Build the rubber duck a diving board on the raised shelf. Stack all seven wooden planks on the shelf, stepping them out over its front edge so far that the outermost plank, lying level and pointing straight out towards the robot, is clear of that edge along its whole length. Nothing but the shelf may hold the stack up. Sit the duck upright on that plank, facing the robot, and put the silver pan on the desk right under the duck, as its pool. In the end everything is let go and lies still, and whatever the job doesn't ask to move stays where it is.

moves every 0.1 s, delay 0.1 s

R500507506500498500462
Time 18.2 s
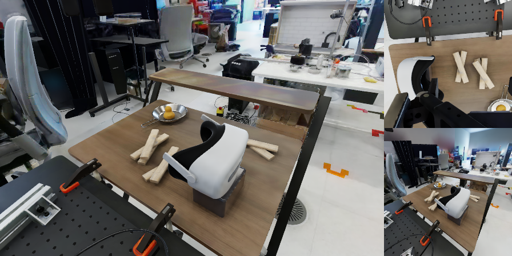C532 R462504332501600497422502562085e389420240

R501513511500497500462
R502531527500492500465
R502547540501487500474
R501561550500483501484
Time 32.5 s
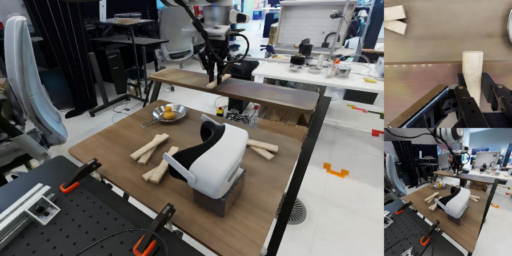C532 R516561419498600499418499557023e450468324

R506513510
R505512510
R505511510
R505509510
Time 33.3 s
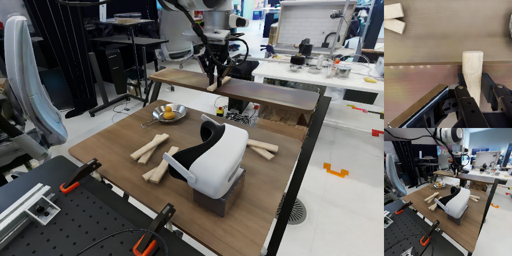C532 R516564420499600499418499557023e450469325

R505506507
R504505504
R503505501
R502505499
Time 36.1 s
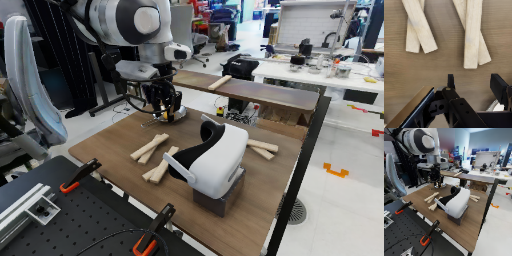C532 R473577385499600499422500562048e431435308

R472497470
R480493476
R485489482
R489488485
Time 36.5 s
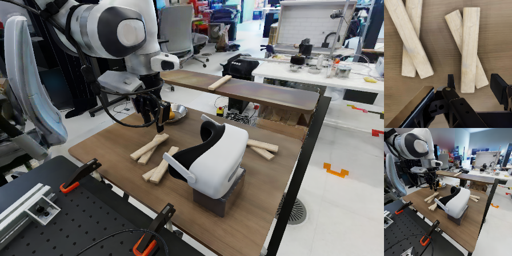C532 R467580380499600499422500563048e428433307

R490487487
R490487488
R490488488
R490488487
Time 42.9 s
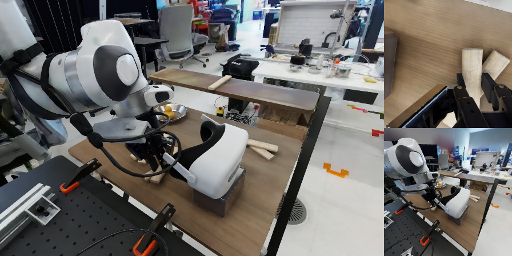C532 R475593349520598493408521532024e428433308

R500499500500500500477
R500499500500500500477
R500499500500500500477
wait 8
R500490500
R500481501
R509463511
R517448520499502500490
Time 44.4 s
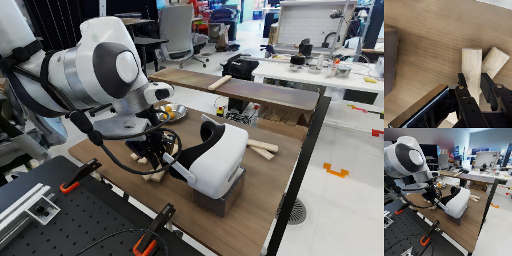C532 R475591350520598494408521532022e427432306

R528440536499504501490
R536438548499506501490
R540442555499506502490
R541448558499507503490
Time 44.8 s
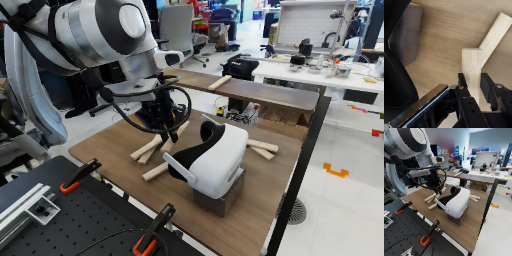C532 R484573360522597493410523537022e426427298

R542456561498507503490
R544462564498507504490
R546474570498507504479
R548485575498507504489
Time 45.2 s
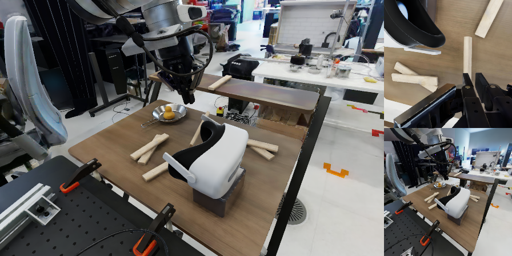C532 R497554376522597492414523545006e427428299

R550498578498506504500
R500500500500500500500
R500500500500500500500
R488502485
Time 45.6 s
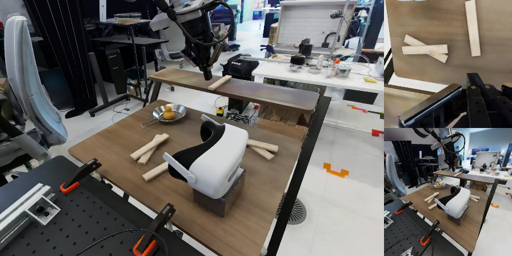C532 R509547391523597490417524551000e432434307

R488498487
R490499493
R492503497
R494506499
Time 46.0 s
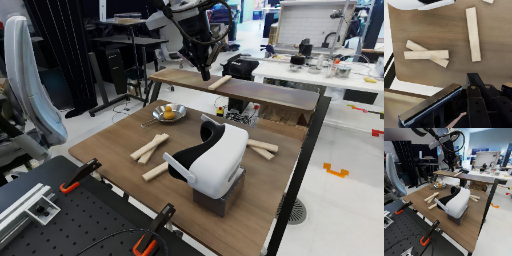C532 R507546388523597490417524551000e431432305

R496506501
R498504503
R500501503
R501500503
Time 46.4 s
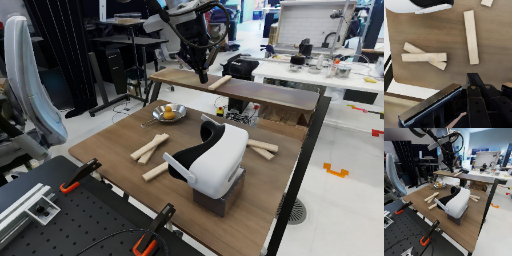C532 R506547387522597491417524550000e430432304

R501500503
R502500502
R501502502500504500540
R501504501500509501540
R501508500501520502540
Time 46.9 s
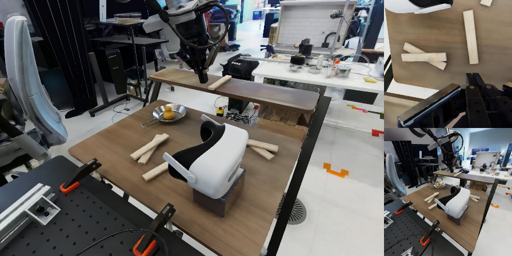C532 R505547387522597491418524551007e430432305

R500512499501530503532
R500515498501537504524
R501516499500542505515
R501517500501544505506
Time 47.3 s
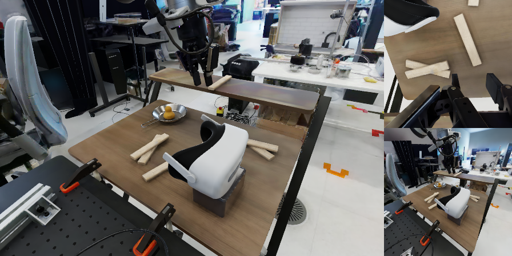C532 R505550386518598488435521573041e431433306

R501517501501544505500
R500517501501544504500
R500516501501545504500
R499516501502545503500
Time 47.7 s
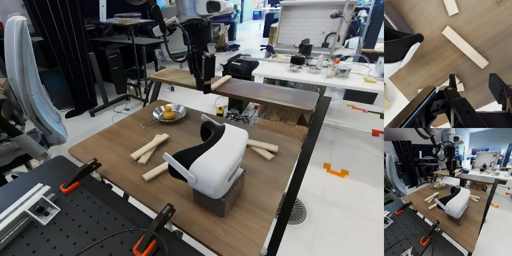C532 R505554384508599485473517595044e433437309

R498516501502545503500
R498515500502545503500
R498515500502545503500
R498515500502545502500
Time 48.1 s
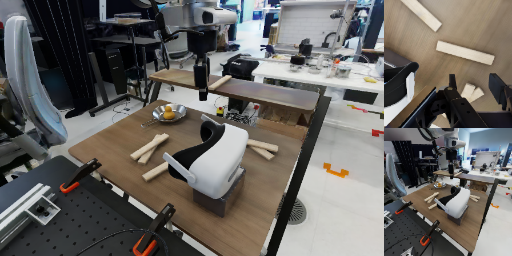C532 R505558384500599487517512598044e434439311

R497515500502544502500
R497516500502544501500
R497517500503544500500
R497518499503545499500
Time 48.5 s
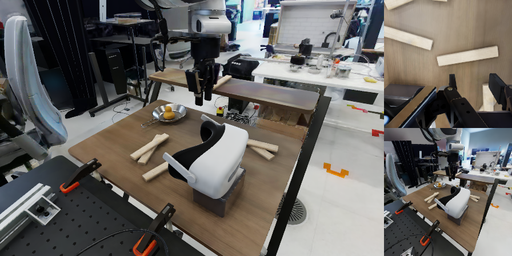C532 R505562383495599491558510581044e434440312

R497518497503545499500
R496518496502545498500
R496517496502545498500
R496517497502545498500
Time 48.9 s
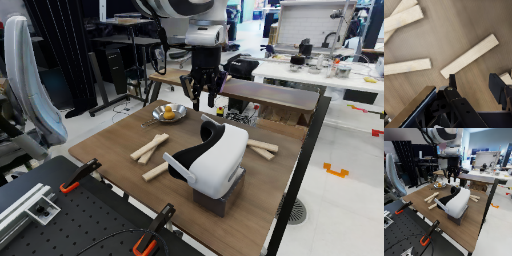C532 R504566382494600496588507547044e433440314

R496517497502545498500
R497517496501544497500
R498516496501543497500
R498516496501539497500
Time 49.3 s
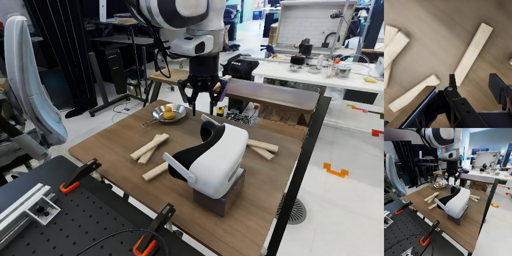C532 R504571381497600499600503498044e430441315

R498515497501536498500
R498518496501527499500
R498522495500519499500
R499520495500511500500
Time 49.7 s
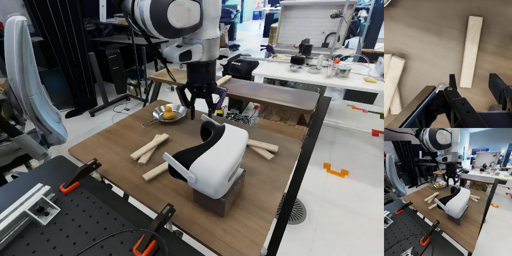C532 R503574380499600500596501471044e429442317

R500517496500506500500
R500511498501504500500
R500506500501503500500
R500503501
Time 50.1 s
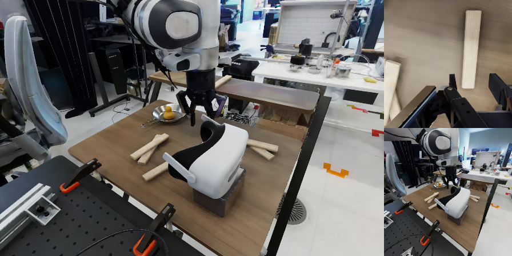C532 R503579378499600499594500466044e429443319

R499503502
R499503502
R499503502
R500502501
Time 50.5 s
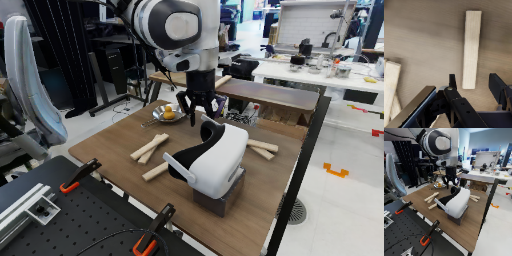C532 R502579378499600500594501465044e428443319

R501502500
hold
hold
hold
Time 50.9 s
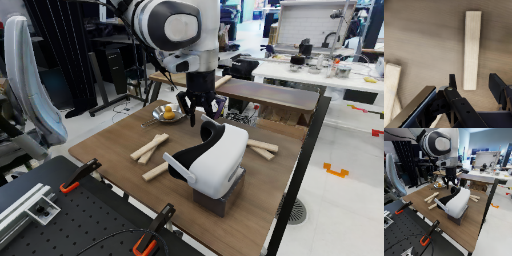C532 R502579378499600500593501463044e428444319

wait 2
R504506506
R508512511
R512522518
R515528522
R516530523
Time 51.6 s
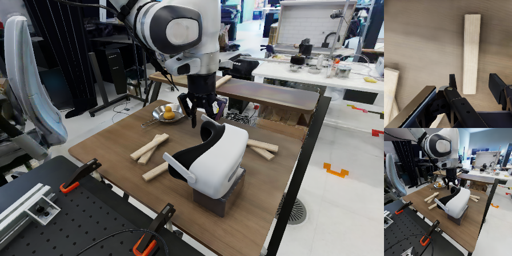C532 R504583381500600500593500463044e429448322

R514526519
R512523515
R509519512
R507517511
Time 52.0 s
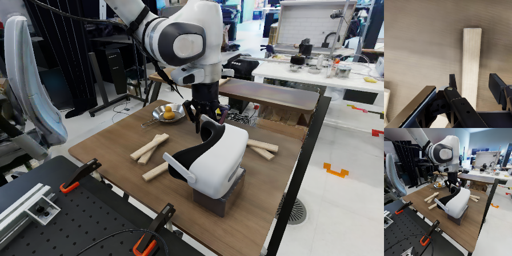C532 R506589384501600499593499464044e431454326

R506514510
R505513509
R504512509
R503512508
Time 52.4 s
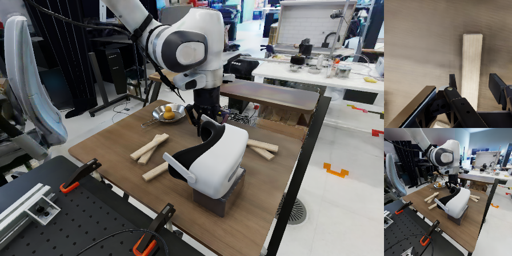C532 R507593385501600499593499463044e432457327

R503512507
R503510506
R503507506
R502504506
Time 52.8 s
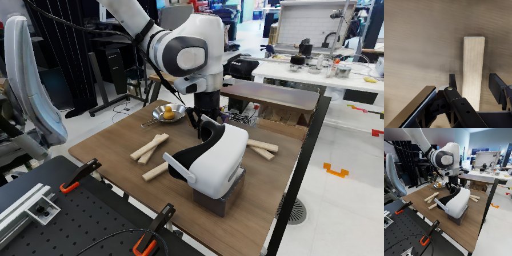C532 R508596385501600498593499464044e433459328

R502503506
R502502506
R502502506
R502502505
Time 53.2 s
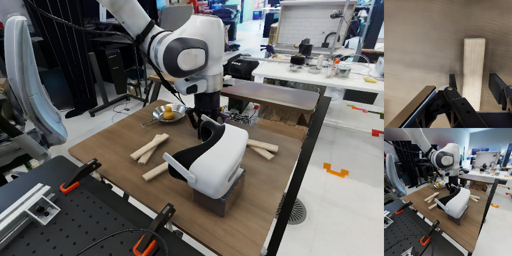C532 R508596386501600499593499464044e433459328

R501502503
hold
hold
hold
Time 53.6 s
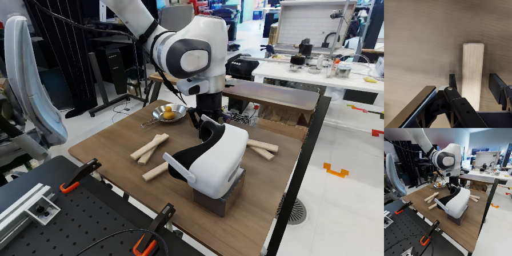C532 R508597387499600501593501464044e435460328

hold
hold
R500499498
R500499498
R500499498
R500499498
R500499498
R500499498
R500499498
R500499498
R500499498
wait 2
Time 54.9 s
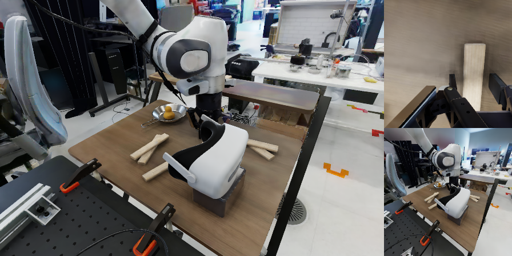C532 R508597387499600500593501464044e435460328

hold
R499499500500500499460
R499499500500500499460
R499499500500500499460
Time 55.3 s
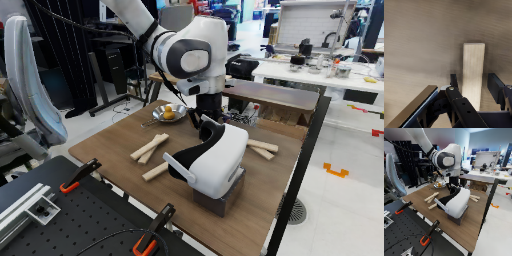C532 R508597387499600500593501464036e435460328

R499499500500500499468
R499499500500500499476
R500499500500500499476
R500499499500500499476
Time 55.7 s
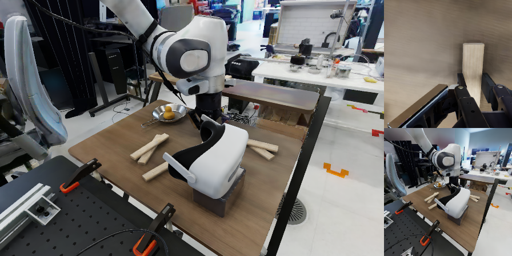C532 R508597387499600500593501464024e435460328

hold
hold
hold
hold
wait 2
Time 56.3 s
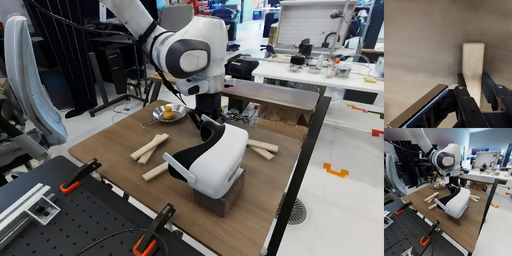C532 R508597387500600500593500464024e435460328

hold
hold
hold
hold
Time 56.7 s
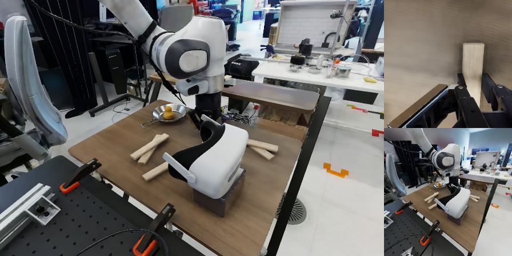C532 R508597387500600500593500464024e434460328

R499490500
R500481501
R503458507
R505438512
R505433516499492502490
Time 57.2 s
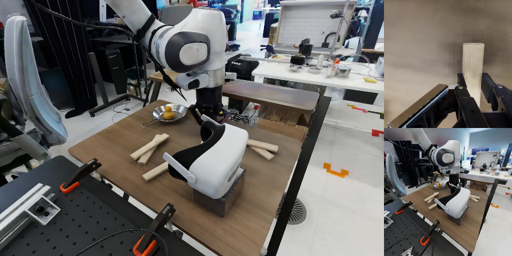C532 R510590388502600501593498464024e433457327

R505434519499483503490
R505452516499472503490
R505469513499464503490
R506482510499459503490
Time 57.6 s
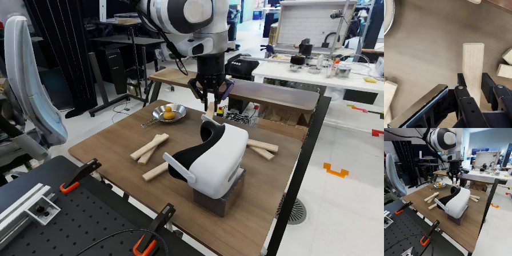C532 R511571393502600501598498481024e432449322

R506488510499456503490
R507489511499455503490
R507487513499455503490
R507486514499455503490
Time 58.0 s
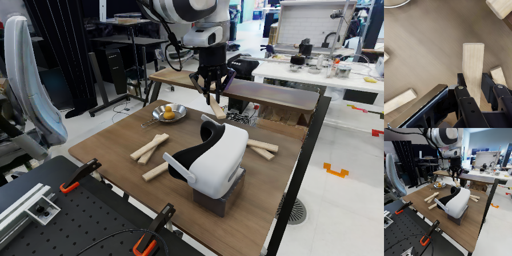C532 R513567394502600500597498524024e434448320

R507485515499455503490
R507486515499454503490
R507487515499454503490
R508488515499454503490
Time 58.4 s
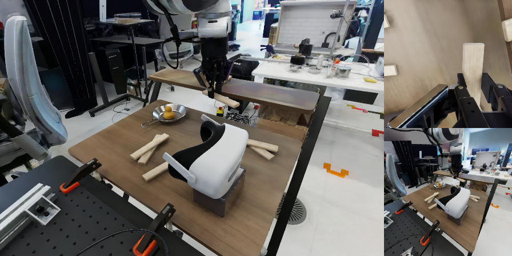C532 R514562399503600500572498569024e437448319

R509488515499455503490
R510490515499455503490
R511491516499455503490
R512494517499455503490
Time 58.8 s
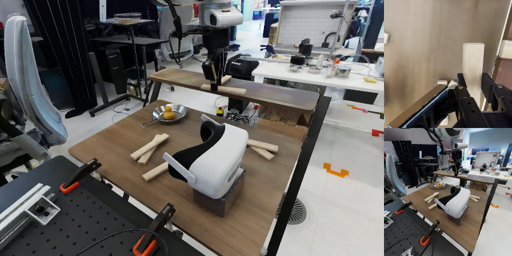C532 R515558402503600501539498592024e439448318

R513496518499455503490
R514499518498455503490
R515501519498455502490
R516502520499455502490
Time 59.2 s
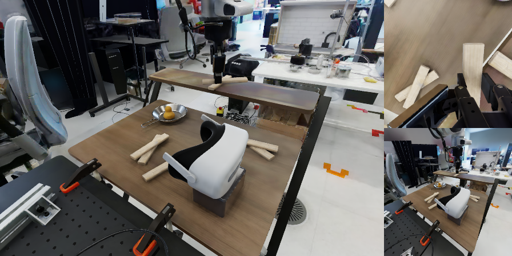C532 R517554406502600501495499600024e443450317

R516503520499455502490
R516503519499456503490
R516503519499457503490
R516504518499460502490
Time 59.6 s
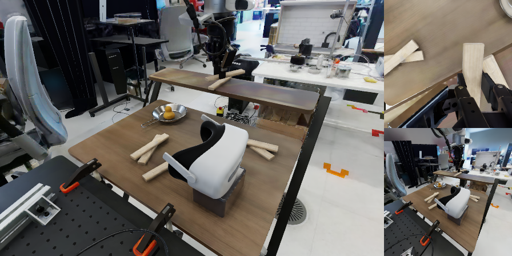C532 R519552410502600501451500587024e446454318

R516504516499464502490
R515506514499471502490
R514506512499477503490
R512507510500484503490
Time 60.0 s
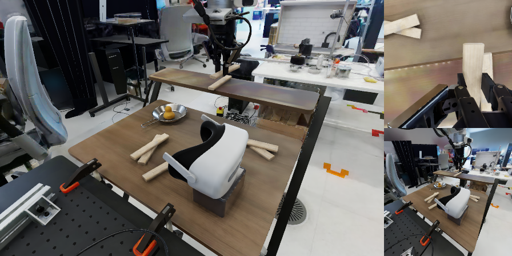C532 R521551414502600500424501565024e449459320

R511507507500489503490
R510507505500494502490
R508507503500496502490
R507507501499498502490
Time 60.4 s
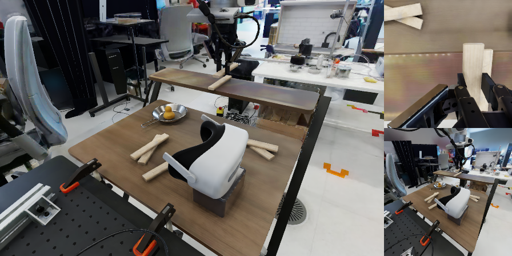C532 R522551416502600501418501558024e450463321

R506507501499498503490
R506507500499498503490
R508505502
R508500504
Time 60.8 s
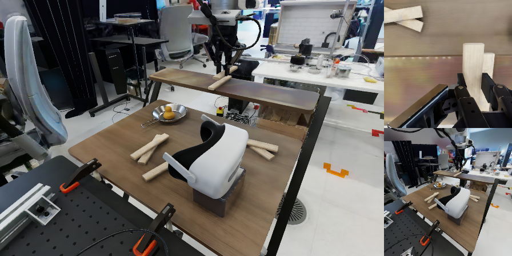C532 R522553415500600498417501556024e451465321

R506495506
R502492506
R500493504
R499496502
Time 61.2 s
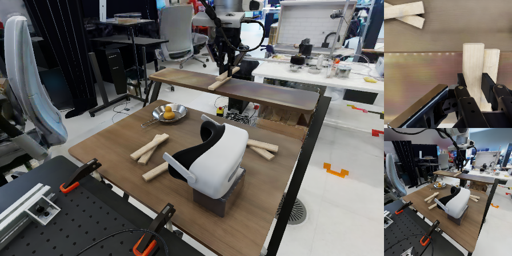C532 R524553416499600500417500556024e453468322

hold
R499501498
R499501498
R499501498
R499501498
R499501498
R499501499
R499501499
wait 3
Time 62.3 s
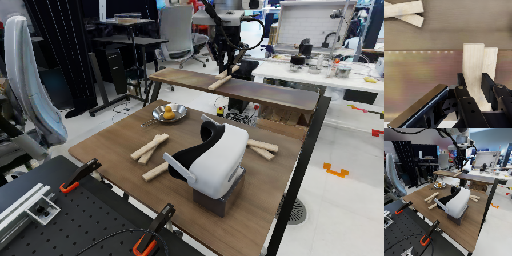C532 R524553417499600500417499556024e453468322

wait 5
R497501503
R492503507
R488507511
R487510513
R488512514
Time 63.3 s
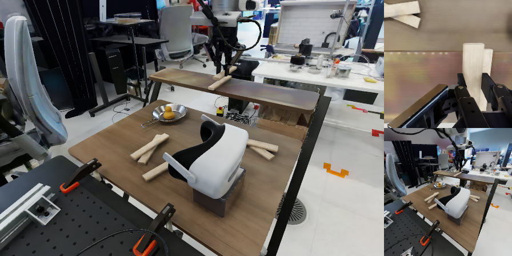C532 R521553418499600499416500555024e452468322

R493512512
R497513510
R500513508
R502513507
